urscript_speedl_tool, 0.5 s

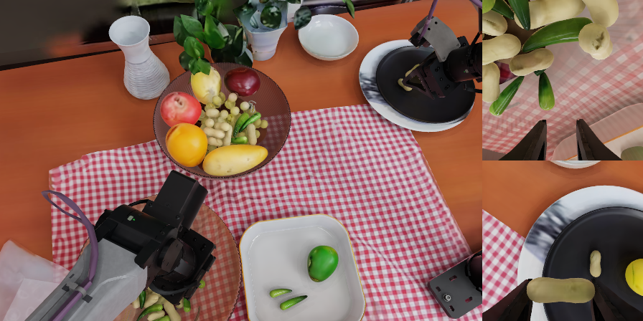R 349 586 461, -34 83 44, 74 -5 67, 41. L -71 639 85, 24 97 -5, 54 -9 84, 21. Camera 698, 0 91 42, 100 0 0

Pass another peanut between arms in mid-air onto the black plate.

speedl(in_tool([-0.040, 0.071, 0.070, -0.06, -0.22, 0.09]), a=5) # right
rq_move(152) # right
speedl(in_tool([0.000, 0.001, 0.001, 0.00, 0.00, 0.00]), a=5) # left
rq_move(198) # left
